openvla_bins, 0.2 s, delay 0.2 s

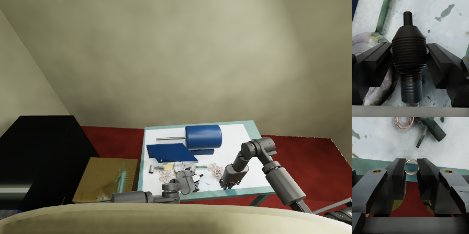R 259 353 849, 0 69 72, 98 -13 12, 14. L 100 327 888, 35 25 90, 32 87 -37, 41. Base. Camera 894, -1 -70 -72

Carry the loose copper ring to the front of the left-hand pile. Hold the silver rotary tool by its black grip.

127 111 108 142 105 119 0 128 128 128 128 128 128 114 128 128 128
